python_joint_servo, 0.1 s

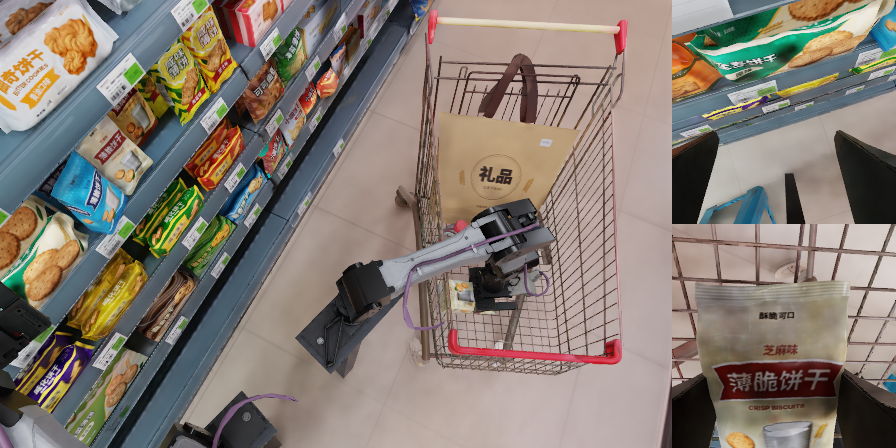R joints -115 174 95 -2 10 20, -180 -525 -444, -22 -5 -97, -69 72 12, 76. L joints 16 59 74 -53 14 10, 271 225 181, 81 -1 -59, -1 -100 1, 87. Camera -125 2 744, 30 -31 -90, -72 -70 1
right.servo_j([-2.006, 3.041, 1.654, -0.040, 0.181, 0.352])
right.gripper.move(0.076)
left.servo_j([0.285, 1.021, 1.290, -0.917, 0.240, 0.169])
left.gripper.move(0.087)

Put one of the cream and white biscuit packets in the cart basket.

right.servo_j([-1.999, 3.053, 1.718, 0.002, 0.199, 0.322])
right.gripper.move(0.071)
